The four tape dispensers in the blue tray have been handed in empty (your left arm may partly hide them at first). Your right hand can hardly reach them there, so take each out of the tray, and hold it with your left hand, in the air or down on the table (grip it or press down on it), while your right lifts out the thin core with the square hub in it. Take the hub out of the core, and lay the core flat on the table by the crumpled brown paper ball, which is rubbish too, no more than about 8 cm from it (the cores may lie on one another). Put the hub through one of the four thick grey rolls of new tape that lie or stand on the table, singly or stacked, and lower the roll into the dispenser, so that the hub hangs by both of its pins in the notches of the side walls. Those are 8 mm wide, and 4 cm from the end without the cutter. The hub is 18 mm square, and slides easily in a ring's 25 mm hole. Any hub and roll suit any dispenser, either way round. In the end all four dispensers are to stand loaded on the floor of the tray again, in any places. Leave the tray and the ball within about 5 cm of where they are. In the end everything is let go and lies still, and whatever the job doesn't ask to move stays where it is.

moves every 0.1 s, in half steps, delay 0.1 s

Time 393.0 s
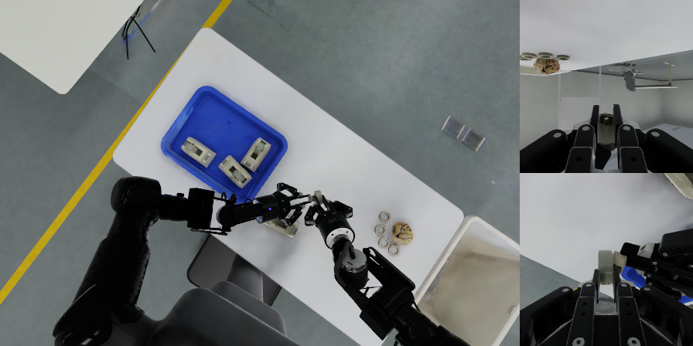C588 R545711233488585551598502520018e586617170 L540717236591537520522501402016e435654236

R494508490500492496490 L464480490500508504500e472470528
R497508489501490494490 L462482489499510506500e473466530
R500508488501488494490e496490507 L459482490500510507500
R498508487501488494490e495490509 L459482490500510507500
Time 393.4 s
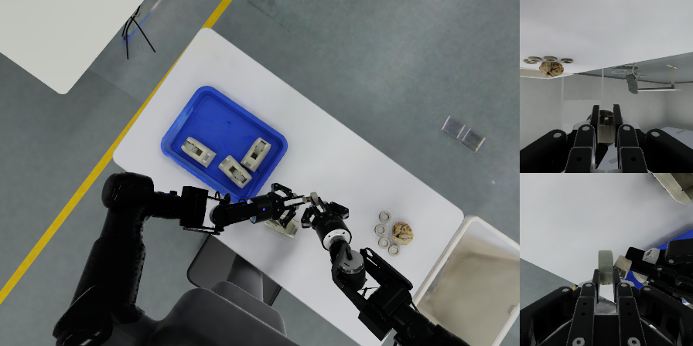C588 R543712232486585550597502524018e585617171 L535716235590539518519501402016e432652238

R499508490501486494490 L458482492499512509500
R500506493502486492490 L459482490498512508500
R498506492502486492490 L459482490498512508500
R498506492502486492490 L459482487498512508500
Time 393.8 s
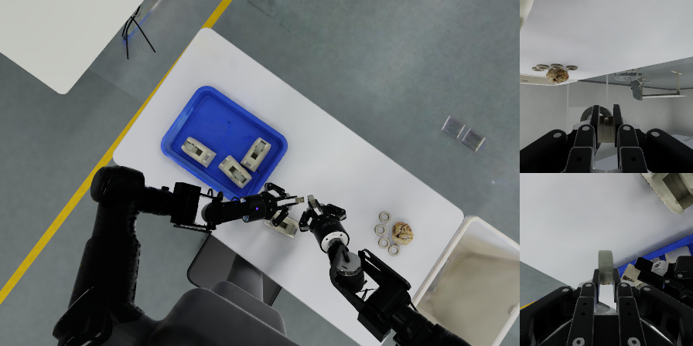C588 R541713230484586549596501530018e585616172 L530716235588544515516502401016e429648241

R498508492502486492490 L458482489499512509500
R497508493502486492490 L459482490499512509500e477458526
R497508493502486492490 L459482490499512509500e480456525
R497506493504486493490 L461482488498512508500
